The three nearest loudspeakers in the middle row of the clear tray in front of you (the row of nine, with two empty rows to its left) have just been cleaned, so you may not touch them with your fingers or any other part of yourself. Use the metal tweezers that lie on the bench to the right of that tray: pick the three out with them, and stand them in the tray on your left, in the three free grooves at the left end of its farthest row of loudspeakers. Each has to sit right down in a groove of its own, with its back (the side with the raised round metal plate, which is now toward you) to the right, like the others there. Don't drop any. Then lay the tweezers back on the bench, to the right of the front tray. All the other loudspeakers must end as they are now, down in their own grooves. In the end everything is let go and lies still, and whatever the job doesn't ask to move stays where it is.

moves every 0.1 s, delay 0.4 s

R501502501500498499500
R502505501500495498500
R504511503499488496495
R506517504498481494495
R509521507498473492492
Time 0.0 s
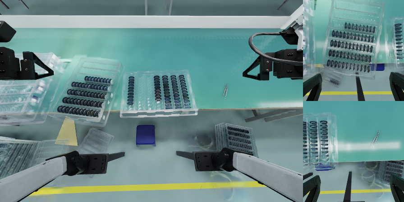C564 R589564308499590544600499504098 L411563302498588547600500505098

R509525509498467490495
R509529512498463489492
R509530512498460489494
R509530512498458488491
R509529512498458488494
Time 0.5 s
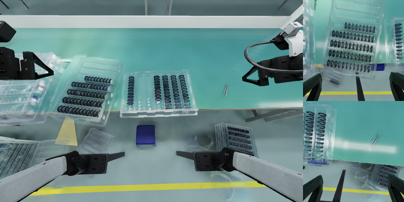C564 R593571309498591541597491525089 L411563302498588547600500505098

R508530511498457488492
R509530511498457489495
R509531510498458489492
R510532509497458489494
R509532508497458489491
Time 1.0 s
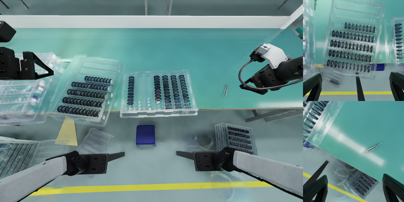C564 R597583313494593535573480565076 L411563302498588547600500505098

R510532508497458489494
R510532507496458489492
R511533506496459488495
R511534505495462487492
R508525501495473490494
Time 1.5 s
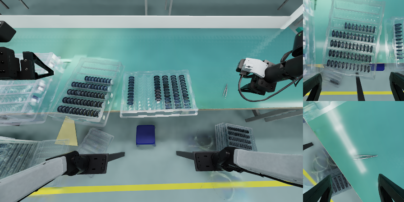C564 R602594318493595529530474592063 L411563302498588547600500505098

R505515498496483494500
R501507496497491497500
R499505494497495499500
R498505493496497500500
R498505492496499501500
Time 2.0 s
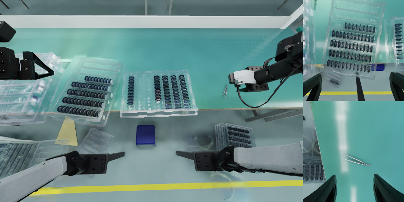C564 R606604322496597525489474596052 L411563302498588547600500505098

R498505492496499501500
R498505492496500502500
R498503494497500502500
R498502496
R499501498
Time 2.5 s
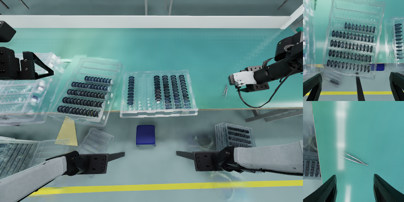C564 R607604322497597525485474595052 L411563302498588547600500505098

hold
hold
hold
hold
hold
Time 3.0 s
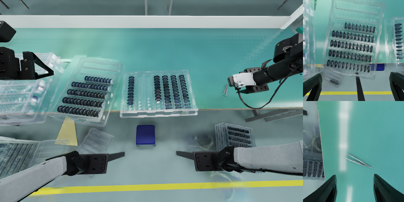C564 R606605321496597523485477596052 L411563302498588547600500505098

R501503501500498499477
R500505503499499497477
R500505503499499497488
R501503503
R501501503
R501500503
R501499504
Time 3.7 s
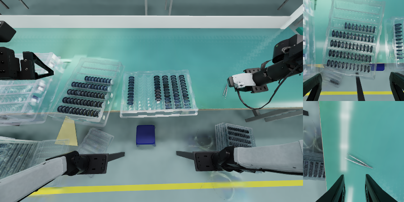C564 R606606320496598521485479596030 L411563302498588547600500505098

R501499504
R501499503
R501499502
hold
hold
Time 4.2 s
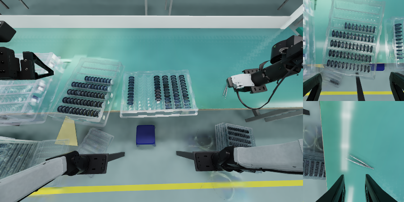C564 R606606320497598521484479596030 L411563302498588547600500505098

hold
hold
R500499500501500501470
R500499500501500501470
R500499500501500501489
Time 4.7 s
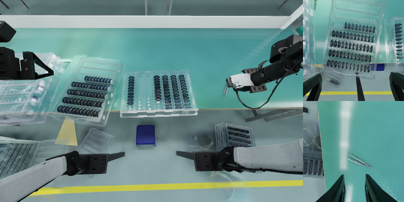C564 R606606321498598521483479596030 L411563302498588547600500505098

hold
hold
R499498501
R499498500
R499498500
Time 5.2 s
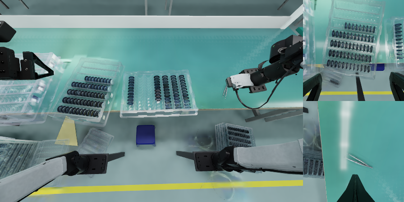C564 R606607321498598521483479596000 L411563302498588547600500505098

hold
hold
hold
hold
hold
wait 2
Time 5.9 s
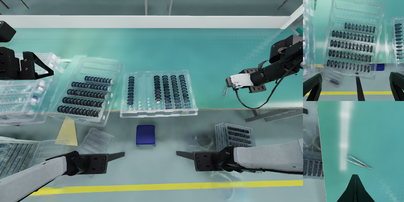C564 R606607321497598522483478596000 L411563302498588547600500505098

hold
R501502500500502500530
R501502501500505501530
R502505502502513504520
R504507503504520506500
R506510505507530509500
R506510508509537511500
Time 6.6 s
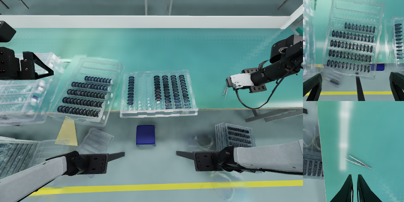C564 R606607321497598522484478596029 L411563302498588547600500505098

R507510511511542512500
R508510514512545513500
R509510515513547514500
R510509517514548514500
R511508518515548514500
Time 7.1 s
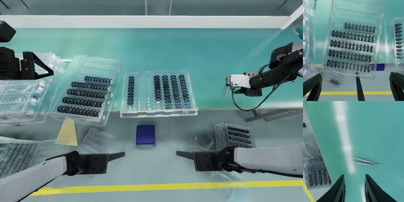C564 R607611320496596526513474596029 L411563302498588547600500505098

R511507519515549514500
R513506519515549514500
R514505519515550514500
R515505518515550513500
R516505518515550512500
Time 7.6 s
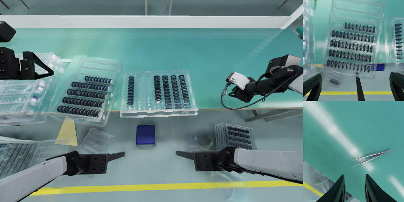C564 R609618320499592538570473567029 L411563302498588547600500505098

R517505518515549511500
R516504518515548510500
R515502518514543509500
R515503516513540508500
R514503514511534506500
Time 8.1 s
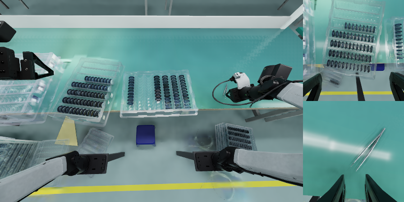C564 R612624322508588546598484514029 L411563302498588547600500505098

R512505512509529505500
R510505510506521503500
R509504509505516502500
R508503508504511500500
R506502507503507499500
